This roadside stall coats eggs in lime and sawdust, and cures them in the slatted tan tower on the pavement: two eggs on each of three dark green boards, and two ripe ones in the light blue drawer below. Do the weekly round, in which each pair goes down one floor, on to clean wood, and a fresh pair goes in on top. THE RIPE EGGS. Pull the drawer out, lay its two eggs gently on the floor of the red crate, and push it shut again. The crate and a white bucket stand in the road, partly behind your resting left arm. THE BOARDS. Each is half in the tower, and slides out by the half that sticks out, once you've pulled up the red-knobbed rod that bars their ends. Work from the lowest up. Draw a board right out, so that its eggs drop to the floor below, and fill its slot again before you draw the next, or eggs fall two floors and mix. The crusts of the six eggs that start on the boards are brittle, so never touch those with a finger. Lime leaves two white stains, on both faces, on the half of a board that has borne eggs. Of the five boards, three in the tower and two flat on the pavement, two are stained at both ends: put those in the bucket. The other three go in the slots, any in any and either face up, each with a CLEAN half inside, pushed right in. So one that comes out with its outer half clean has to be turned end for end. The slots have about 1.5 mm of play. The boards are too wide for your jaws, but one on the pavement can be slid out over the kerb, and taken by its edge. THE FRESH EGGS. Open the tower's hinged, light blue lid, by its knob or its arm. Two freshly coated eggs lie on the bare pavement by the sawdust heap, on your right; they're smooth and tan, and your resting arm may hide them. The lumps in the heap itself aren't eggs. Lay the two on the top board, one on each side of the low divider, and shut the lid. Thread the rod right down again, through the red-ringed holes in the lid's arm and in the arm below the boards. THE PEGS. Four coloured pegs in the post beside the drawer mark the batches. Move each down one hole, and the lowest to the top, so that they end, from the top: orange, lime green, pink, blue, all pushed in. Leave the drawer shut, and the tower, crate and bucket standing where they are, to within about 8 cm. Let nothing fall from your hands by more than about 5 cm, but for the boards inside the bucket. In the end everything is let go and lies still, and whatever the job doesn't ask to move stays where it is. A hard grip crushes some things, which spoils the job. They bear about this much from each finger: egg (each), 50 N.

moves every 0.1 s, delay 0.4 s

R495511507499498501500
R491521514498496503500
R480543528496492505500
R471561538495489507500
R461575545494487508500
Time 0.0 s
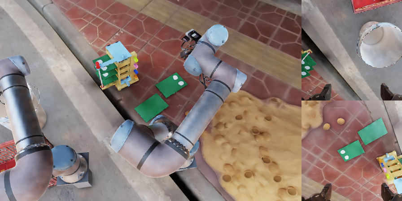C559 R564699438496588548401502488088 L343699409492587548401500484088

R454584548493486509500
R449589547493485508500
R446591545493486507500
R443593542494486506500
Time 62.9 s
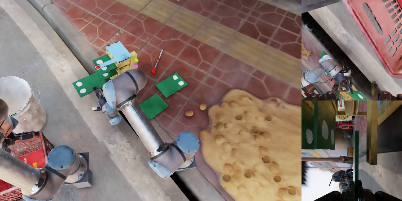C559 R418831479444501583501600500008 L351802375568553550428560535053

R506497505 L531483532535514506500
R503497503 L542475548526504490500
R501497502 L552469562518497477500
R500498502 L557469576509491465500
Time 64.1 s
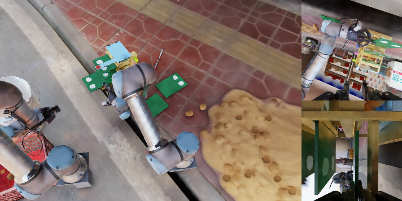C559 R431830488444500583500600500008 L379787412575500566438532571026

L527568571466492471500
L524571571462493464500
L522573573460494460500
L516571578462495456500
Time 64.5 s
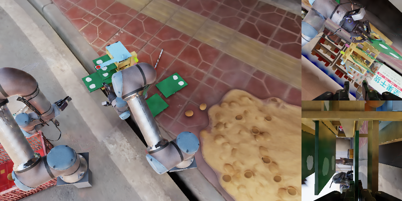C559 R431830488444500583500600500008 L389798436565495575442560554026

L511568582464497455500
L504555573472498461500
L499542563479499467500
L497527543487500478500
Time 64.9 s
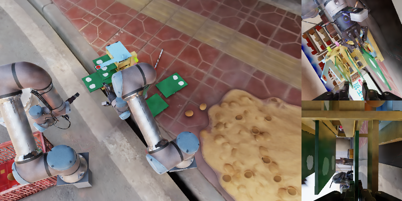C559 R431830488444500583500600500008 L395814453560501580460587529026

L497516527493500486500
L498509514496500493500
L499504507498500496500
L500502503
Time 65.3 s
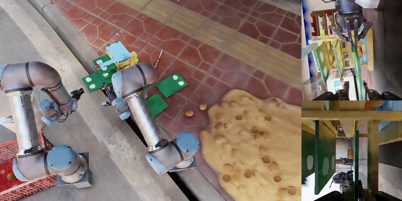C559 R431830488444500583500600500008 L396828471559502581491599505026

L500502501
hold
hold
hold
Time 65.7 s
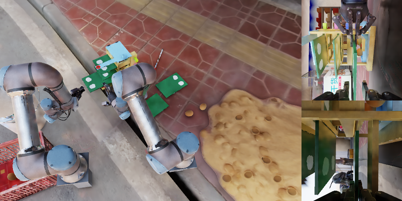C559 R431830488444500583500600500008 L396831475559501581499600500026

hold
hold
hold
L505498507
